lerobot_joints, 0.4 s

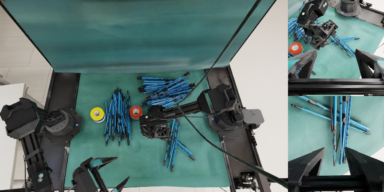R joints 8 31 -10 13 95 113, -105 -85 98, -16 -47 -87, -25 -83 50, 31. L joints -60 12 -16 64 94 -88, -258 96 365, 49 -76 -43, -84 -55 1, 70. Camera -287 19 980, 43 -2 -90, -4 -100 0
{"right_j1.pos": 8.0, "right_j2.pos": 30.8, "right_j3.pos": -10.1, "right_j4.pos": 13.0, "right_j5.pos": 95.3, "right_j6.pos": 113.4, "right_grip.pos": 44, "left_j1.pos": -60.2, "left_j2.pos": 11.8, "left_j3.pos": -16.1, "left_j4.pos": 64.5, "left_j5.pos": 93.8, "left_j6.pos": -88.0, "left_grip.pos": 100}

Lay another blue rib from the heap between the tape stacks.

{"right_j1.pos": 8.1, "right_j2.pos": 31.1, "right_j3.pos": -9.5, "right_j4.pos": 12.9, "right_j5.pos": 94.9, "right_j6.pos": 113.5, "right_grip.pos": 45, "left_j1.pos": -60.2, "left_j2.pos": 11.8, "left_j3.pos": -16.1, "left_j4.pos": 64.5, "left_j5.pos": 93.8, "left_j6.pos": -88.0, "left_grip.pos": 100}
